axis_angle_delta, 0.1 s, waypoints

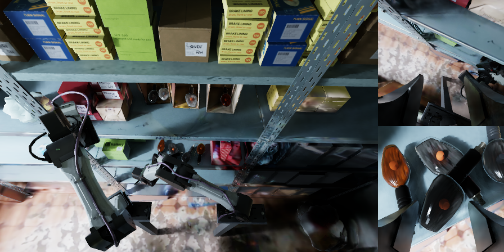R 302 111 31, 86 -39 -33, -44 -89 -10, 73. L 201 369 472, 67 29 -68, 41 -91 1, 59. Camera -163 -20 1143, 54 1 -84, 2 -100 1

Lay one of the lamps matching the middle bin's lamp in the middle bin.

right position: 0.0 -0.8 -0.6; rotation: -0.92 0.38 -0.07 1.9; gripper: 5.4
left position: 0.0 0.0 -0.1; rotation: 0.27 -0.12 0.96 0.5
